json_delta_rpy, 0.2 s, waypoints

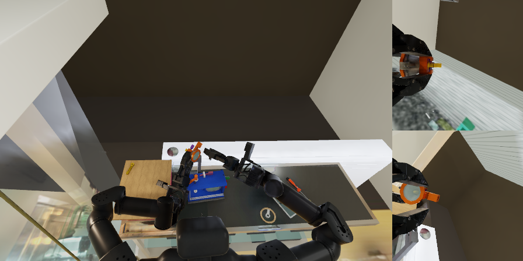R 509 -70 395, 64 76 -13, 48 -53 -70, 49. L 515 22 356, 84 -31 44, -30 41 86, 38. Camera -85 24 1179, 68 -4 -73, -3 -100 2

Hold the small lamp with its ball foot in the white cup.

{"right": {"position": {"x": -1.6, "y": 9.7, "z": -5.0}, "rotation": {"roll": 9.7, "pitch": 7.6, "yaw": -6.4}, "grip": 0.47}, "left": {"position": {"x": 0.0, "y": 0.0, "z": -0.1}, "rotation": {"roll": 0.0, "pitch": 0.1, "yaw": 0.0}, "grip": 0.00}}
